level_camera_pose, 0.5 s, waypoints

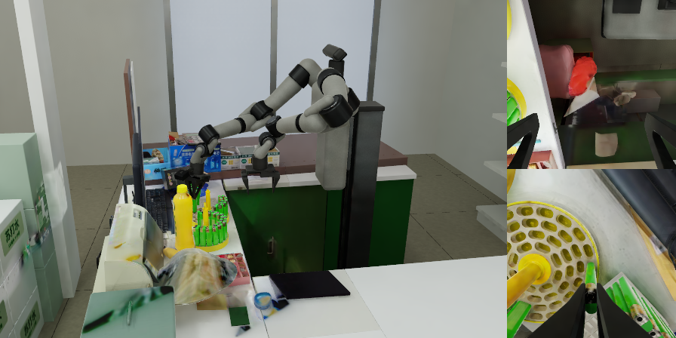R -235 742 1726, -12 97 -20, -85 0 52, 9. L 27 676 1623, 3 100 -1, 99 -3 12, 89. Camera 830, 0 34 94, 100 0 0
R441686681488597480415500552009 L507669656503600499599497512089

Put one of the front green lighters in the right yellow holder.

R442686681488597480415500552021
